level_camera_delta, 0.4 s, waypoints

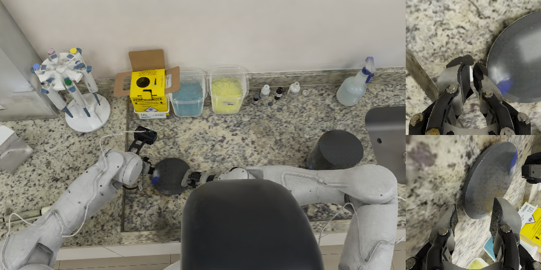R -41 1060 336, -66 71 26, -66 -71 26, 45. L -189 1063 394, 13 93 35, 93 1 -37, 0. Camera 1093, 0 90 43, 100 0 0

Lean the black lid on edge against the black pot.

R500511499500500500501 L501510500500500500500
